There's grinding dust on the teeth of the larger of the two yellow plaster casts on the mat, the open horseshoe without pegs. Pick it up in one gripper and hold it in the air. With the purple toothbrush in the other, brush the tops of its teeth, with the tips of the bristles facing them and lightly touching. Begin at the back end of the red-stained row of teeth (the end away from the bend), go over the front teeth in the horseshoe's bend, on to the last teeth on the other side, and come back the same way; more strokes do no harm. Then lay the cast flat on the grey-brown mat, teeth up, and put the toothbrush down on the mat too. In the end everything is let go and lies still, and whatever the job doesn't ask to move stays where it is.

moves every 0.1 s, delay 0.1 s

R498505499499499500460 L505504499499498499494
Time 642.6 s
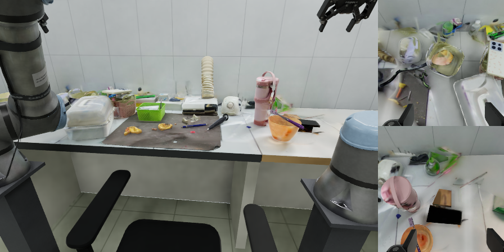C524 R629495440505588547599501489088 L348496470504588548600500493088

R496510497498498499460 L510507498498495498494
R491522493496496499460 L523516495496489495494
R486533490494494498490 L534524493495484492490
R482545487492492498460 L546532490493478490500
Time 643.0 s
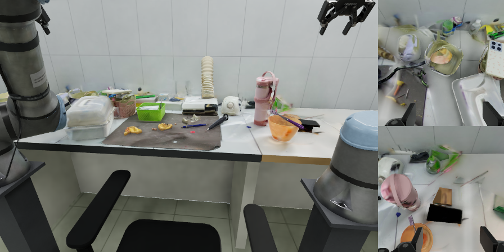C524 R628497440504589546599500490067 L350497469504588547600498497082

R479553484491490498471 L554538488492474488500
R477558483490489498483 L559541487492472487500
R476561482489488498483 L561543486491470487500
R475563481489487498494 L562544486491469488500
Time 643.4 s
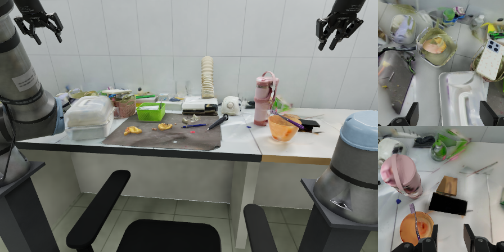C524 R623510436502592539600498499031 L364507466503591541597487520077

R475563481489487498500 L562545486491469488500
R475563481489487498500 L562547486491468489500
R475563481489487498500 L563549486491468489500
R475563481489487499500 L563551486490467490500
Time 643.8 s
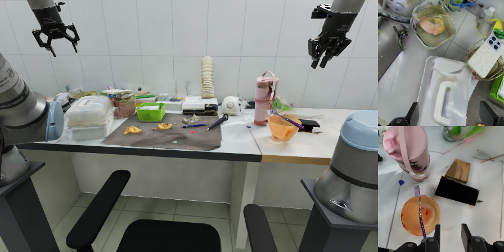C524 R618524432500595531600497508030 L377516464503594535588481543077

R475563481489487499500 L563553485490466490500
R475564481489487499500 L564555485490465490500
R475564481489487499500 L565556485490464491500
R476561481490488500500 L565558485490463491500
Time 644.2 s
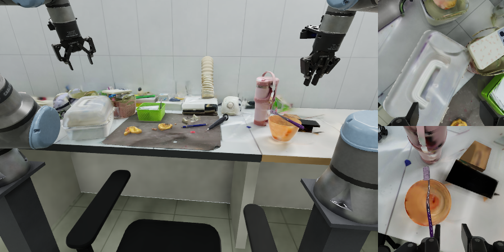C524 R612539428498597523598497519030 L392529460502596528571479567077

R477559482490488500500 L565559485490462492500
R481548485492490500500 L564563485490461493500
R484539488494492500500 L563565484489461494500
R489526492496495500500 L562569484489460494500
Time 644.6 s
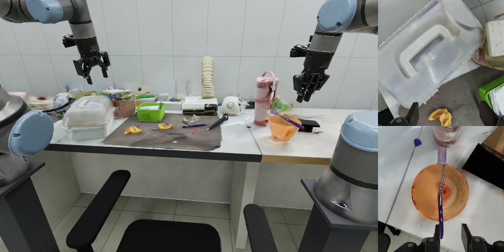C524 R606552423497599515596499529030 L408543457502598520545481587077

R493516495497497500500 L561572484489459495500
R496509497 L560576485489458496500
R498505498 L559579485489457497500
R499503499 L556580485489458498500
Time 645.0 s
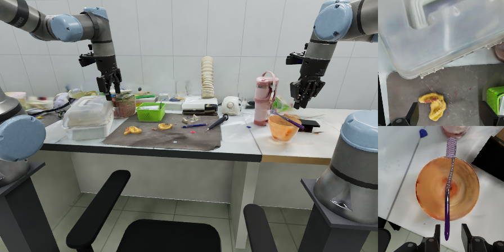C524 R604557422496599512595500532030 L423560453501599512512488599077

L552580486490459498500
L542568488491466499500
L534556490493472499500
L522537493495482500500
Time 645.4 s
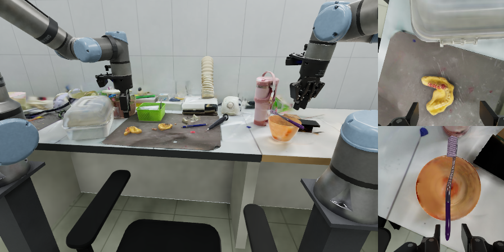C524 R604558422496599511595500532030 L435578450500600503479497598077

L514522497497489500500
L508511499499494500500
L504505500
L503502500
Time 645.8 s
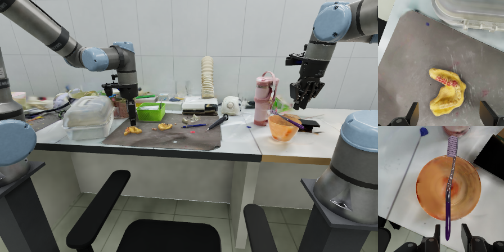C524 R604558422496599511595500532030 L439585449500600500467500595077

L502501500
hold
hold
hold
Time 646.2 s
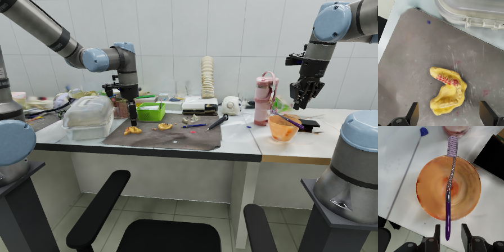C524 R604558422496599511595500532030 L440586449500600500467500594077

hold
R501502501500500504491 L500504501
R501505503499500509491 L500508501500501500500
R502513506496500520491 L500516502
R503519509494500530490 L500523502500502500500
R503526512492500537500 L500525502
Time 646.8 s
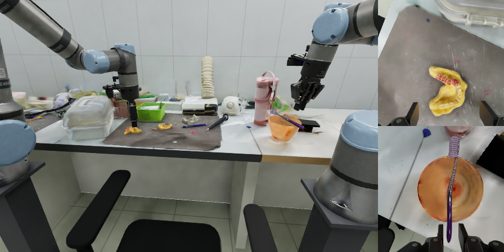C524 R604559422489599510594507532022 L440587449500600500467500594077

R503529514491501541500 L500526501
R500530513493501535500 L499521501
R496529511495501529500 L499516500
R494525508497501519500 L499511500
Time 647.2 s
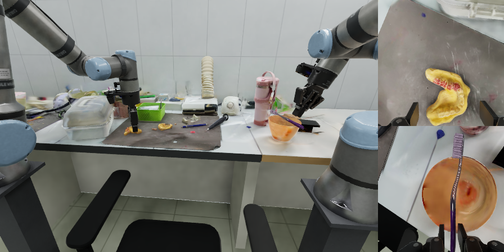C524 R604566425460591502587538531021 L440593449500600500468500595077

R491523505499501511500 L499506500
R492518502499500506500 L499504500500501500469
R494513501 L499502500500501500469
R496508501 L499501500500501500469
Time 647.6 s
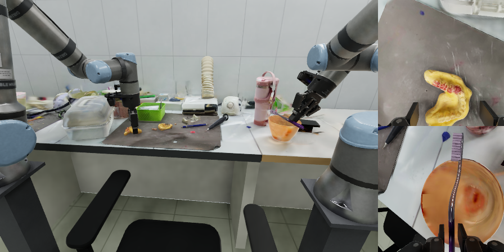C524 R602572426449586501582549529021 L440595449500600500468500595077

R498505500
R500500500 L500500500
L500500500500500500510
R501495499 L500500500500500500510
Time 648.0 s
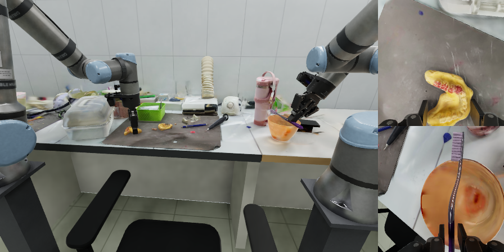C524 R602572427448585501582550530020 L440595449500600500469500595056

R502490498 L500500500500500500510
R502489498 L500500500500500500510
R502490499 L500500500500500500508
R502493500
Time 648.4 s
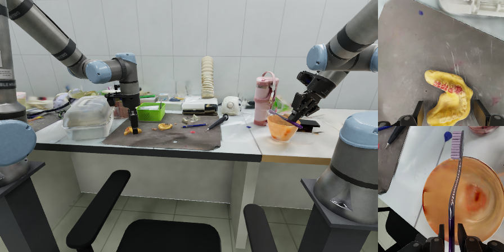C524 R602571426448585500582550529021 L440595449500600500469500595066

R502496500
R501498501
R501498501
hold
